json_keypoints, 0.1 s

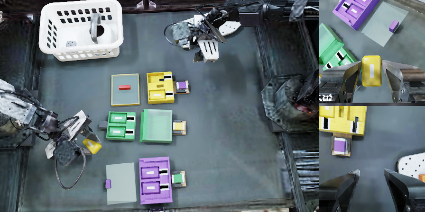R 167 -144 96, 3 29 -96, 99 12 6, 41. L -119 180 75, -24 -53 -81, -62 73 -29, 33. Camera -279 -7 831, 34 -2 -94, -6 -100 0
{"right": {"points": [163.4, -179.1, 210.4, 136.2, -148.0, 93.6, 197.0, -140.6, 97.6]}, "left": {"points": [-90.2, 243.8, 172.7, -135.9, 199.5, 67.6, -102.9, 160.8, 82.9]}}

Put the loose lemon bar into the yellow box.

{"right": {"points": [116.4, -190.6, 200.8, 89.9, -135.8, 92.8, 151.9, -133.8, 96.5]}, "left": {"points": [-58.2, 222.9, 164.9, -85.4, 155.5, 68.9, -70.4, 143.8, 75.0]}}
